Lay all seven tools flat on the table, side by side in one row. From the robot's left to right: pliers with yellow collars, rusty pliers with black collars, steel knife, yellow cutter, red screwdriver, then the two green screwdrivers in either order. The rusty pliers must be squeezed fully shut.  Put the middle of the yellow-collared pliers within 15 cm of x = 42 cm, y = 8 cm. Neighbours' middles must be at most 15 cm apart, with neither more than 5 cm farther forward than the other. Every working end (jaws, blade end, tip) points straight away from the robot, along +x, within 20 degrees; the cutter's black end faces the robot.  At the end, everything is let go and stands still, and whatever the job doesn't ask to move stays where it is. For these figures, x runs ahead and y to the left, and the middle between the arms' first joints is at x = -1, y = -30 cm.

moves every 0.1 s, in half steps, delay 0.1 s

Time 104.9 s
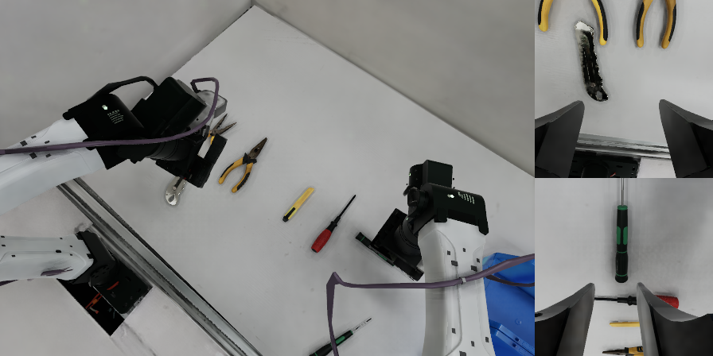C567 R562676284511599489437499422044 L463653319519591537587502450078

R506508488495500497500
R505498496
R504494502
R504492505
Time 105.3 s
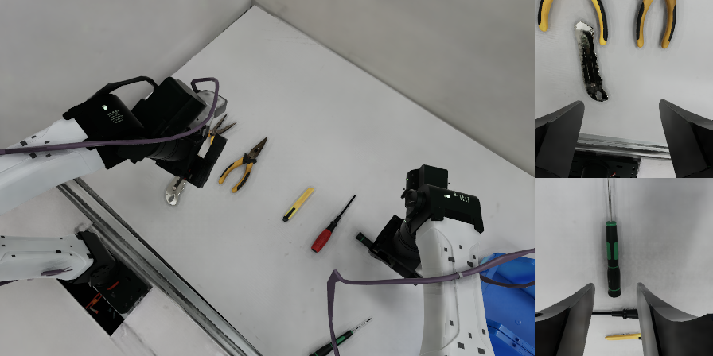C567 R562678282512598486437496422044 L463653319519591537587502450078

R501492504
R499492506
R499492506
R499492506
R499492506
R499492506
R501494504
R501494504
R501494504
R499494506
R501494504
R501494504
R499498506
R498504510
R494510512
R499510511
R497514513
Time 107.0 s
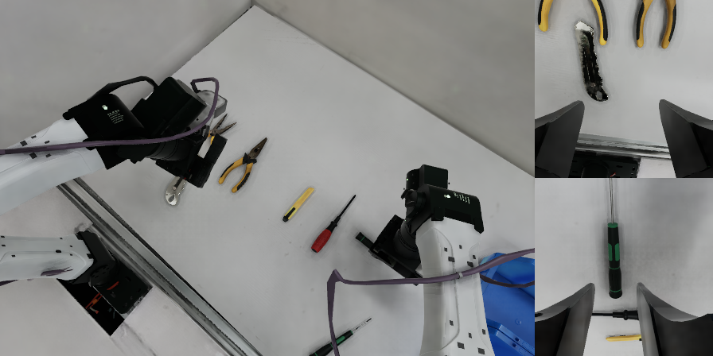C567 R562678282512598486437497422044 L463653319519591537587502450078

R497520513
R496524514
R494524512
R494530508
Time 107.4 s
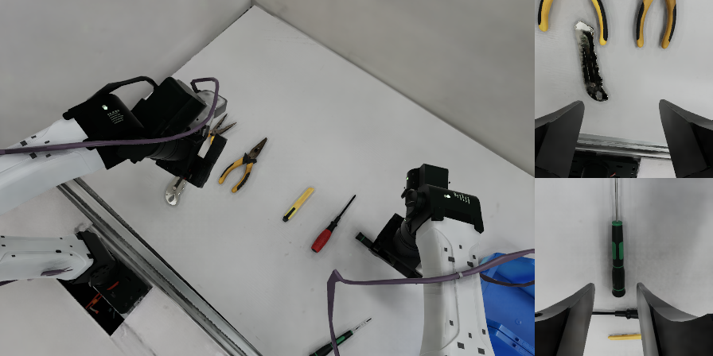C567 R563678283513598488437498422044 L463653319519591537587502450078

R494536508
R494540505
R491546502
R490552498
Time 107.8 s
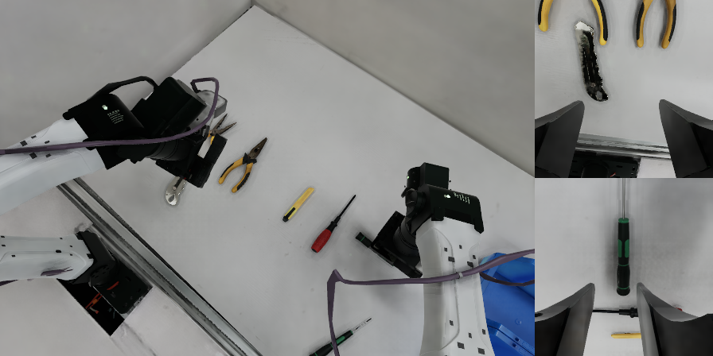C567 R563678285513599490437501422044 L463653319519591537587502450078

R489556493493502504500
R490558490493502504500
R488560492493502504500
R489558493493502504500
